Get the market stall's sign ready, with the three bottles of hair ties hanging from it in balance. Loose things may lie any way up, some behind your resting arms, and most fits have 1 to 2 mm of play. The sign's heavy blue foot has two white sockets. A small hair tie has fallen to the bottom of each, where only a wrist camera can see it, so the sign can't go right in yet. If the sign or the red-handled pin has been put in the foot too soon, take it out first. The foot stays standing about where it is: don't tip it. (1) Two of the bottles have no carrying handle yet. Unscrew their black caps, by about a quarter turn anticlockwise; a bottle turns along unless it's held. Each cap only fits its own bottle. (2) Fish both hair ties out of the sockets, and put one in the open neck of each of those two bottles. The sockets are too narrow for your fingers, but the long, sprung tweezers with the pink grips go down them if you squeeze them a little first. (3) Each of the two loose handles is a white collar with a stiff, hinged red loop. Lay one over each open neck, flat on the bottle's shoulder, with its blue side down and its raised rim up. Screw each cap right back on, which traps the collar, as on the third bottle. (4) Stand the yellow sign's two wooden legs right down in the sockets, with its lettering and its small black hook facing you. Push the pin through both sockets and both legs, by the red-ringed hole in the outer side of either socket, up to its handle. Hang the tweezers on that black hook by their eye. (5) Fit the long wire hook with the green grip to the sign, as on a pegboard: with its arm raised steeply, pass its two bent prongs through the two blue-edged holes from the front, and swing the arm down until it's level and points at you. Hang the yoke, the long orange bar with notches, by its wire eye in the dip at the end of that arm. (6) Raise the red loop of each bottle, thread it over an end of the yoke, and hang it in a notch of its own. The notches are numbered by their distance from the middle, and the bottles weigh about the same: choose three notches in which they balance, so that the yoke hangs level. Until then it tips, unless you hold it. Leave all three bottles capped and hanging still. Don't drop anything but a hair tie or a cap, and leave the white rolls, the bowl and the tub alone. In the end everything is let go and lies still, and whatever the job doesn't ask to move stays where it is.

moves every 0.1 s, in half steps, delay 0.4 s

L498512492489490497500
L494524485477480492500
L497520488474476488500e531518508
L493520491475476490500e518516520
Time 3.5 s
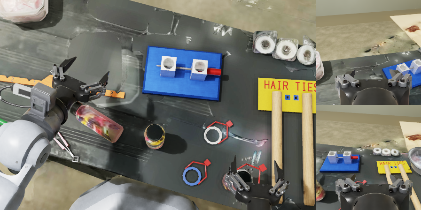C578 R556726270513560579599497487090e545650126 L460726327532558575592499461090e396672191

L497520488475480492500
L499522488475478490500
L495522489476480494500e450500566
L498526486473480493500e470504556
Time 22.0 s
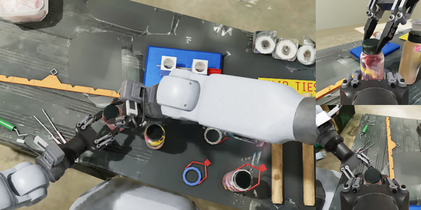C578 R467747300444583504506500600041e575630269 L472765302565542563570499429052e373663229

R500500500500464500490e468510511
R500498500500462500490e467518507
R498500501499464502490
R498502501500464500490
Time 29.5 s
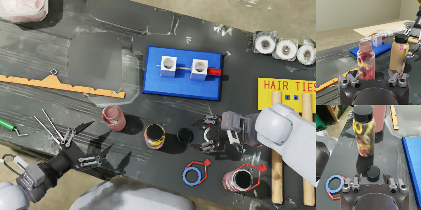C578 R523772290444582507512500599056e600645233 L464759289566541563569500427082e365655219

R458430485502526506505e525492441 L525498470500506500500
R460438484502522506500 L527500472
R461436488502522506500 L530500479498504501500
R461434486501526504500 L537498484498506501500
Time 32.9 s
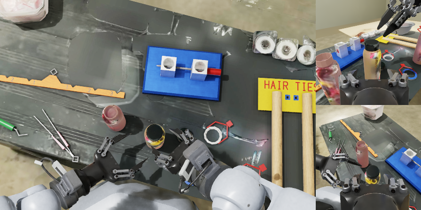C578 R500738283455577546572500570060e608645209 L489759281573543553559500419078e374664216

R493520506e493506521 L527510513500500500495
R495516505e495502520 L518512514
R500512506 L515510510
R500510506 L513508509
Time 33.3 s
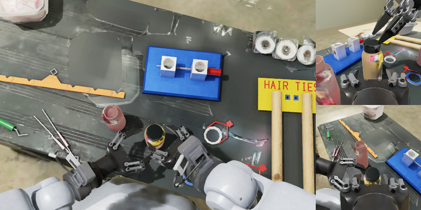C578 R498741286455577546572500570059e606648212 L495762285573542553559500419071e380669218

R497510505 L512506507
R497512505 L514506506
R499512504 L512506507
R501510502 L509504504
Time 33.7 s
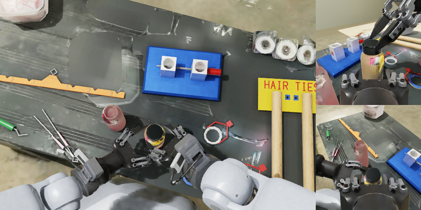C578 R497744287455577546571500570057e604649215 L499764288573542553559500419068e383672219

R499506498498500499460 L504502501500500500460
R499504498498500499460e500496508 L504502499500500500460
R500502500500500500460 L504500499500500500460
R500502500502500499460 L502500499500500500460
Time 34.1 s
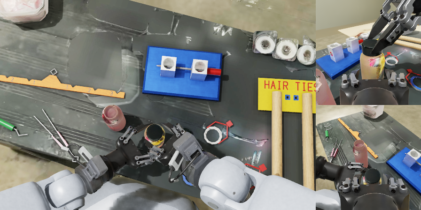C578 R497745288455577546572500570057e603650216 L501765290573542553559500419068e385673220

R500502500500500500460 L501500498500500500460
R500502500500500500460 L501500498500500500460
L502500499
L501500498
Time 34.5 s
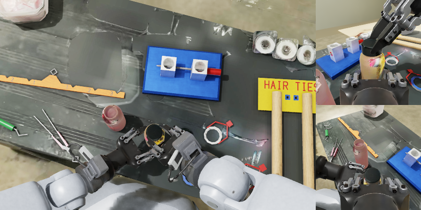C578 R496746288456577546572500570042e603650217 L501765290573542553559500419052e386673220

L501500498
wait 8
R499500498500484500490
R499500498500468500490
R501502498500464500490
R501500498500464500490
R499500498499464498490
R499500498499464498490
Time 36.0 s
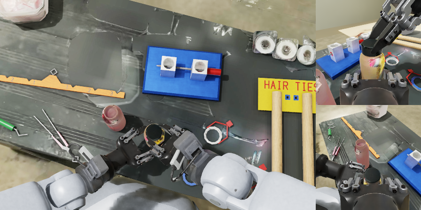C578 R496746288452577542566500575042e604648218 L501765290573542554559500419052e386673220

R499500498500462500490
R499500498498462501490
R499500498500464500490
R498500501500464500490
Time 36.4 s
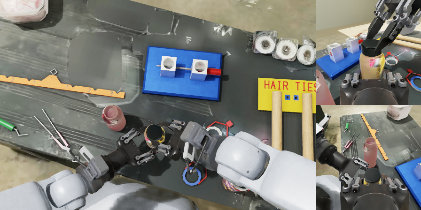C578 R496746288443577528544499590042e605642225 L501765290573542553559500419052e386673220

R498500499500464500490
R499500498500464500490e479498537
R499500498500462500490e477502537
R498500501499464498490
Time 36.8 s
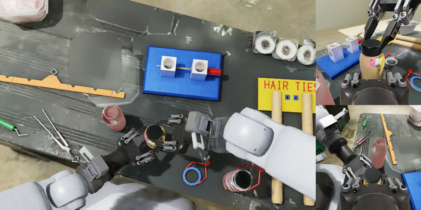C578 R496746287438577514521500598042e604639233 L502765289573542553559500419052e386673220

R498500501499464498490
R498500499500464500490
R499500498500464500490
R499500498500464500490
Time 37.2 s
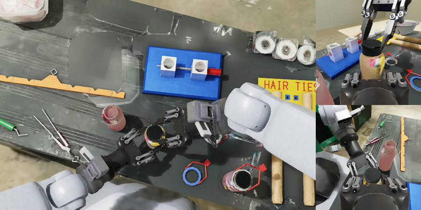C578 R496746287436577496493499600042e600638241 L502765289573542553559500419052e386673220

R499500498498462501490
R499500498498462501490
R499500498500464500490
R499500498500464500490e455510531
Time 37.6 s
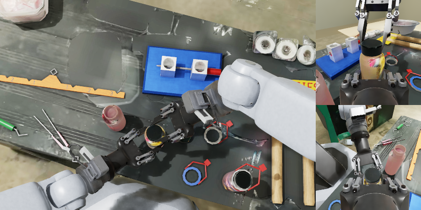C578 R496746286441577478464499593042e592636251 L502765289573542553559500419052e386673220

R499492498499480498490e477506515
R498484501
R498466499
R498450499
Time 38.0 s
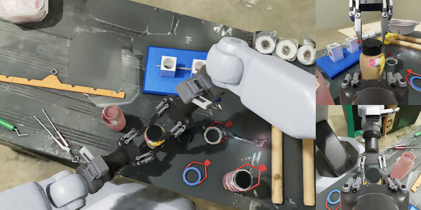C578 R496745286449577462440499580042e584636259 L502765289573542553559500419052e386673220

R498464499
R498486501
hold
hold
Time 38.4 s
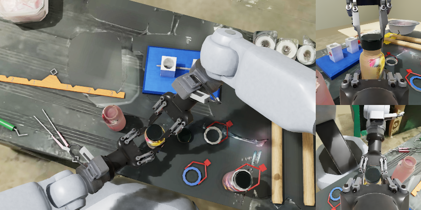C578 R496741286452577459436501577042e583636261 L502765289573542553559500419052e386673220

hold
R506498492501516502490
R513498486501530502490
R518498476498534501490
R510494476499534502490
R508494477501534502490
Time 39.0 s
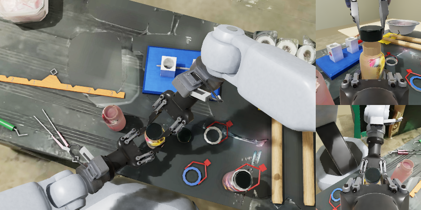C578 R496738286452577459435500576042e584634261 L502765289573542553559500419052e386673220

R512496476500536500490
R510494476499536502490
R510494476499534502490
R513494478501534502490
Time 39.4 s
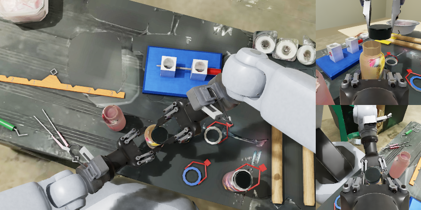C578 R500738283442577474459500591042e597633249 L502765289573542553559500419052e386673220

R510494476501534502490e533508423
R510498476499536502490e529510424
R506500478499536502490
R506510476500534500490
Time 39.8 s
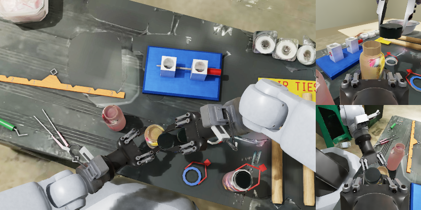C578 R503738280438577488481500598042e605632237 L502765289573542553559500419052e386673220

R501518475500534500490
R493540473499534502490
R487560475499532502490
R490546478498520501490
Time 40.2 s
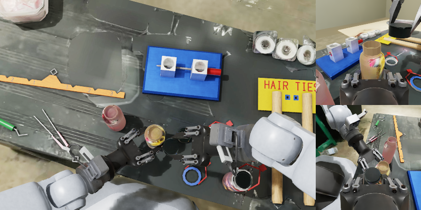C578 R506738277436577506508499600042e611633223 L502765289573542553559500419052e386673220

R487546483498514501490e485538481
R485558490500516500490
R480574481498518501490
R484572486498518501490
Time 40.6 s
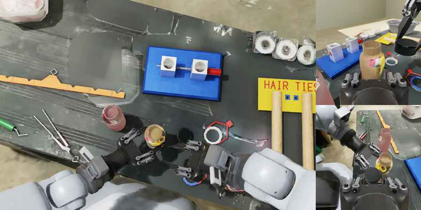C578 R506747272440577522534499594042e611638213 L502765289573542553559500419052e386673220

R486574485500518500490
R488572487500516500490
R492576488498510501490
R497576497499506498490e464546491
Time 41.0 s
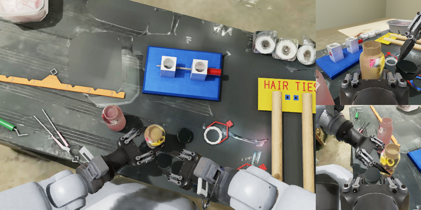C578 R502759270442576529545500590042e607647211 L502765289573542553559500419052e386673220

R504578499499506498490e462546492
R501546498
R506518500
R503502503
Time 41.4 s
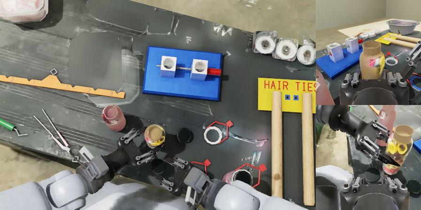C578 R499773268445576534552500585042e601656210 L502765289573542553559500419052e386673220

hold
hold
hold
hold
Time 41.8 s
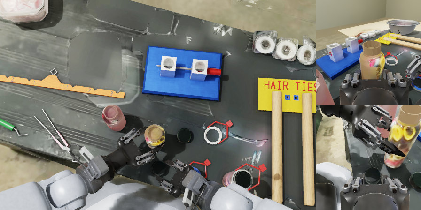C578 R500781267446577535554500584042e597660209 L502765289573542553559500419052e386673220

hold
hold
hold
L500500500500500500514
L500500500500500500506
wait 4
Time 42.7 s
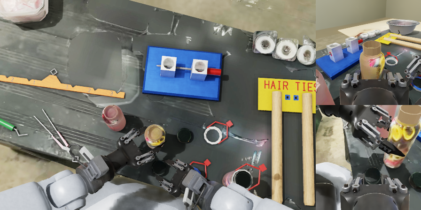C578 R500781268446576535554500584042e596661209 L502765289573542553559500419055e386673220

L502500499500500500518
L502500499500500500518
L500500500500500500513
hold
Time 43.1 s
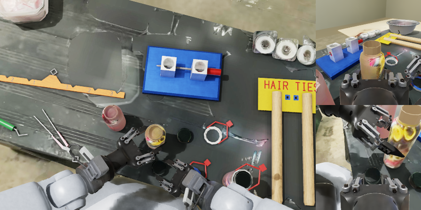C578 R500781268446576535554500584042e596661209 L502765289573542553559500419057e386673220

hold
hold
hold
L484490488
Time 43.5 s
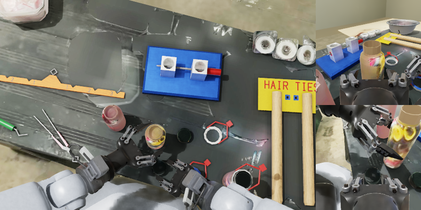C578 R500781268446576535554500584042e596661209 L502765289573542553559500419075e385673220

L469482477
L465480472
L483486484
L489486489499500498507
L487486489499500498507
L484488486500500500505
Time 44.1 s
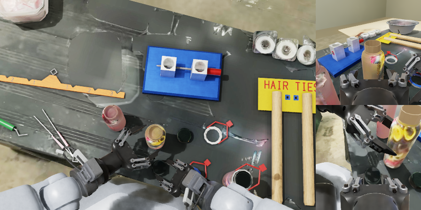C578 R500781268446576535554500584042e596661209 L497764287573543553559501419075e382671219

L489490489
L490490488
L491490490
L491490490
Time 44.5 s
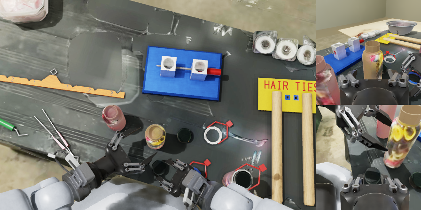C578 R500781268446576535554500584042e596661209 L494761285573543553559500419081e378668217

L491490490
L494494493
L499496496
L502496499
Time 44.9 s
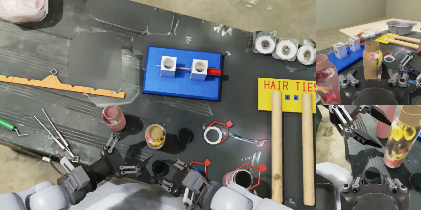C578 R500781268446576535554500584042e596661209 L491760283573543553559500419082e376666217

hold
hold
hold
R500500500500500500516
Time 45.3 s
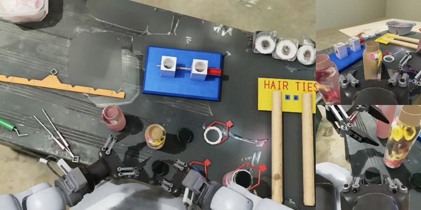C578 R500781268446576535554500584042e596661209 L490759282573543553559500419082e375665216

R500500500500500500516
R500498500500500500514
hold
R526466491501498498500
R552434484
R556444514505494495500
R538464541508490492500
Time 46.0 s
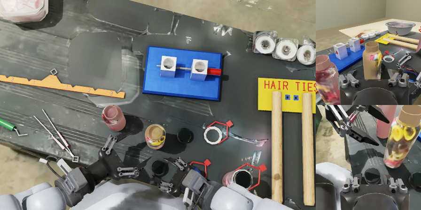C578 R500781268446576535554500584056e597660209 L490759282573542553559500419082e375665216

R534472557510490491500
R539480558509490489495
R538486562511490489495
R536488565511490489500e502494514
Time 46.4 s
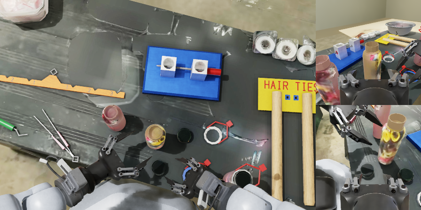C578 R509772268447577535552496585056e604652206 L490759282573542553559500419082e375665216

R536490565509490489500e499496513
R538488568509490489500
R539490568509492489500
R539490568511492489495
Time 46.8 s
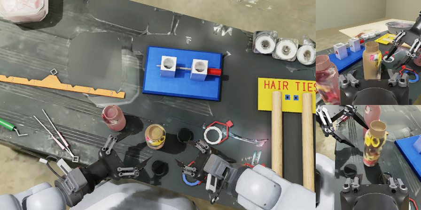C578 R516768280450579537544486589053e605649211 L490759282573542553559500419082e375665216

R539490566511490489495
R538488564509490489500
R538490562509490487500
R536490563509490487500
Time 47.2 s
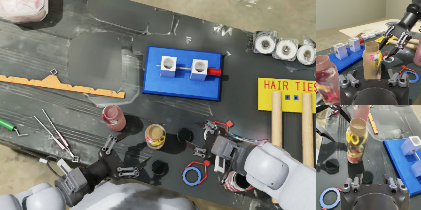C578 R522767291453579539538479590052e605648214 L490759282573542553559500419082e375665216

R536490563509490489500
R538490564509490489495e493500521
R540492562509490487495e493502519
R535490561509492489500
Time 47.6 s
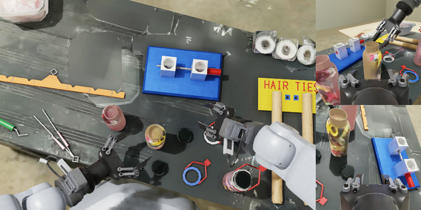C578 R530764305457580541528468591048e605646220 L490759282573542553559500419082e375665216

R523492539507496494500
R521494532505496495500
R519496530505494495500
R519494532505496495500
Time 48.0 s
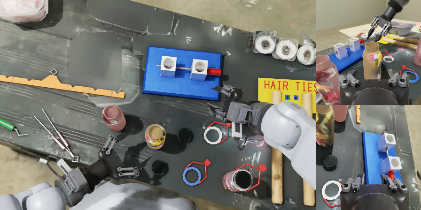C578 R536762318460581544518460590044e603646225 L490759282573542553559500419082e375665216

R517496522503496495500
R513498517503496495500
R511498516
R510498512501498498500
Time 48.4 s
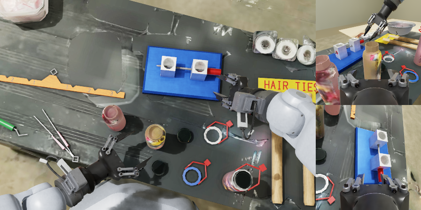C578 R540761325462580546514456589043e602645228 L490759282573542553559500419082e375665216

R508498512
R510498514501498498500
R508498512501496498500
R506500507
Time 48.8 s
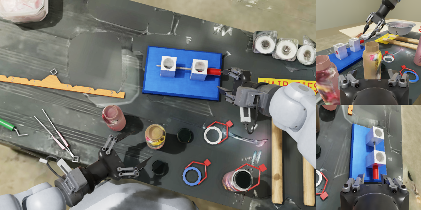C578 R542760328463580546511454588043e602645230 L490759282573542553559500419082e375665216

R504502501
hold
hold
hold
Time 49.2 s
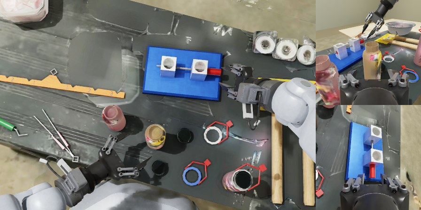C578 R544760331463580547509453588043e601645231 L490759282573542553559500419082e375665216

R496516507499500498490
R490528515499500498490
R486530516500500500493
R493528512
R498522509
R496518507
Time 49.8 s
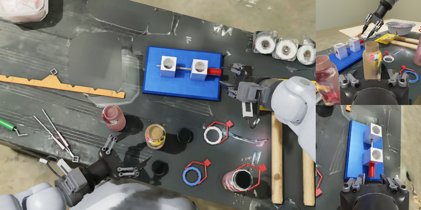C578 R543762332463580547509453588038e600646232 L490759282573542553559500419082e375665216

R495516505
R495514505
R495514505
R495514505
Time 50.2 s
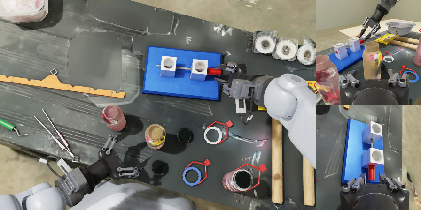C578 R541766335463580547509453588034e596649236 L490759282573542553559500419082e375665216

R499510502
R500504500500498500467
R501502498500498500467
R499502498500500500479
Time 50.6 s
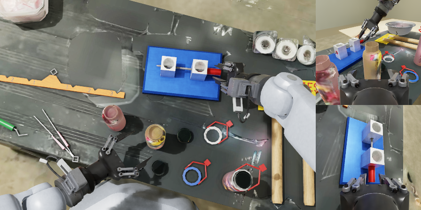C578 R540769336463580547509453588034e594650237 L490759282573542553559500419082e375665216

R500502500500500500482
R500502500500500500482
R500502500499500498482
hold
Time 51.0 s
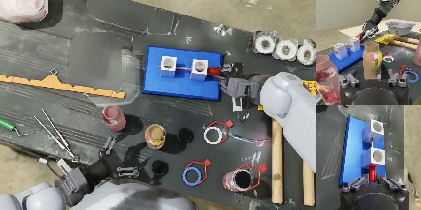C578 R540769336463580546508453588019e593651238 L490759282573542553559500419082e375665216

hold
hold
hold
R504500499
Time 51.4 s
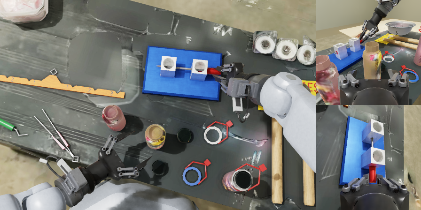C578 R540769336462580546508453588019e593651238 L490759282573542553559500419082e375665216

R506498498
R524498496
R542498495
R550500494
R550500494
R548498495
R549500497
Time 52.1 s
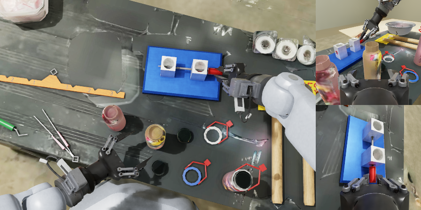C578 R542769336463580546508453588019e594650237 L490759282573542553559500419082e375665216

R549500497
R549500497
R553498496
R553498496
